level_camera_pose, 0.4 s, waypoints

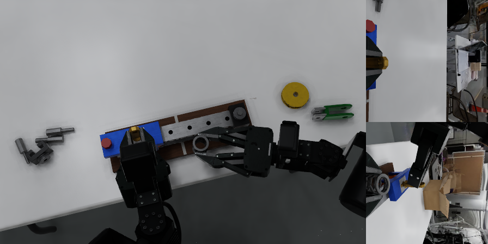R 41 740 167, -97 18 15, 15 -1 99, 29. L -83 715 173, -22 47 86, 97 1 24, 18. Camera 825, 0 96 28, 100 0 0
R510685292403518515515499599029 L479679293478547586597501524018

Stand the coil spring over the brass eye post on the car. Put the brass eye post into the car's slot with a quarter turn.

R510685292403518515515499599000 L479681293482543589598501520000
